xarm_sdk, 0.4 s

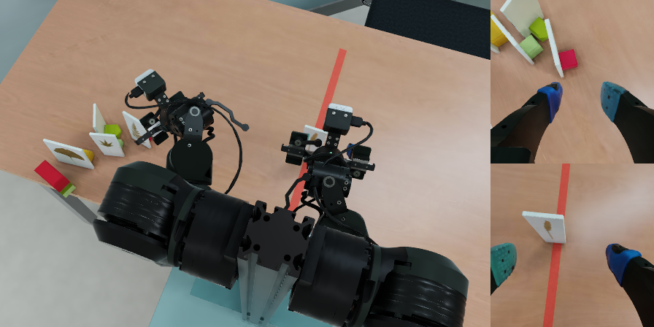R 304 -32 197, 71 6 -70, 9 -100 1, 76. L 273 319 154, 27 59 -76, 88 -47 -5, 33. Camera -108 -5 970, 38 13 -92, 33 -95 0
right.set_servo_cartesian([304.1, -32.4, 197.2, 179.3, -45.2, 5.6])
right.set_gripper_position(676)
left.set_servo_cartesian([272.5, 318.9, 154.2, -176.6, -40.2, 60.0])
left.set_gripper_position(292)

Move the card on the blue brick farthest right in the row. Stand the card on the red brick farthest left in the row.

right.set_servo_cartesian([310.9, -18.6, 189.6, 179.2, -42.2, 3.0])
right.set_gripper_position(662)
left.set_servo_cartesian([266.3, 343.2, 154.3, -176.3, -39.9, 67.7])
